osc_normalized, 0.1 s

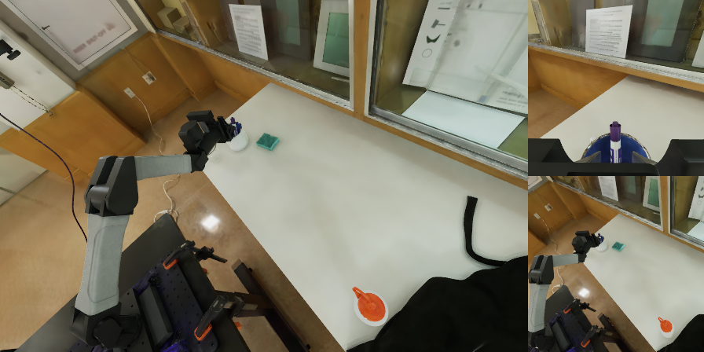R 588 359 102, 85 49 -19, 50 -86 0, 40. Camera 409 -328 617, 17 60 -79, 70 -64 -33

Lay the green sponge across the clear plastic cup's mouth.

[0.013, 0.008, 0.126, 0.030, -0.037, 0.000, -0.08]
